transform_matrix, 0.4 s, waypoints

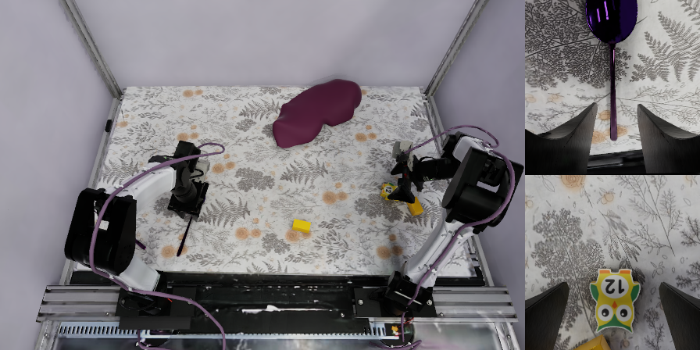R 334 -355 56, 20 74 -64, 96 -28 -2, 85. L 240 244 43, 14 -4 -99, -24 -97 0, 39. Camera -175 25 969, 51 1 -86, 0 -100 -1
right matrix: 0.197 0.959 0.202 0.334 0.611 -0.281 0.740 -0.355 0.767 -0.022 -0.641 0.056; gripper: 0.085
left matrix: 0.961 -0.241 0.139 0.240 -0.238 -0.971 -0.039 0.244 0.144 0.005 -0.990 0.043; gripper: 0.039

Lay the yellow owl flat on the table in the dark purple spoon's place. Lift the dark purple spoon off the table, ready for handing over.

right matrix: 0.192 0.959 0.207 0.333 0.616 -0.282 0.736 -0.358 0.764 -0.014 -0.645 0.026
left matrix: 0.957 -0.244 0.159 0.244 -0.241 -0.970 -0.038 0.246 0.164 -0.002 -0.987 0.016; gripper: 0.036
